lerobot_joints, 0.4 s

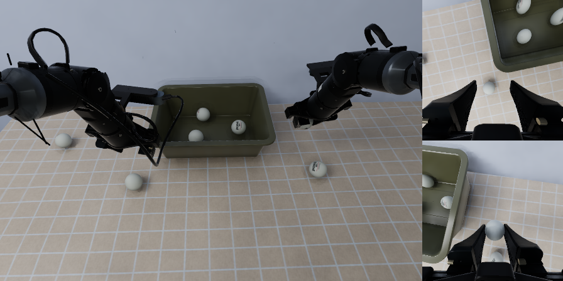R joints 11 120 -88 1 38 0, 490 -196 88, 41 8 -91, 20 -98 0, 39. L joints -12 101 -69 -2 42 -1, 388 196 107, 33 -7 -94, -21 -98 0, 65. Camera 15 23 519, 69 2 -72, 0 -100 -2
{"right_j1.pos": 11.1, "right_j2.pos": 119.9, "right_j3.pos": -87.9, "right_j4.pos": 1.3, "right_j5.pos": 37.9, "right_j6.pos": -0.2, "right_grip.pos": 39, "left_j1.pos": -12.1, "left_j2.pos": 101.2, "left_j3.pos": -68.6, "left_j4.pos": -1.8, "left_j5.pos": 42.1, "left_j6.pos": -1.2, "left_grip.pos": 65}

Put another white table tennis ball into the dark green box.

{"right_j1.pos": 16.5, "right_j2.pos": 123.0, "right_j3.pos": -102.9, "right_j4.pos": 1.0, "right_j5.pos": 47.9, "right_j6.pos": -0.3, "right_grip.pos": 34, "left_j1.pos": -10.3, "left_j2.pos": 99.1, "left_j3.pos": -62.4, "left_j4.pos": -3.7, "left_j5.pos": 38.0, "left_j6.pos": 1.8, "left_grip.pos": 66}
